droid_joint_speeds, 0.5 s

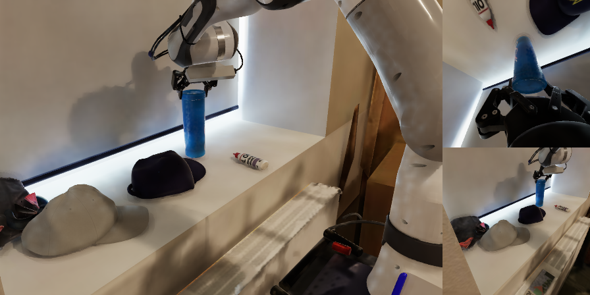R joints 2 39 -26 -91 15 155 6, 759 -295 209, 42 -28 -86, 55 83 -1, 80. Camera -60 630 497, 57 -74 -35, -80 -60 0

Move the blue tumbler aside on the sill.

[-0.01, 0.03, 0.02, -0.01, 0.01, 0.04, -0.01, 0.56]
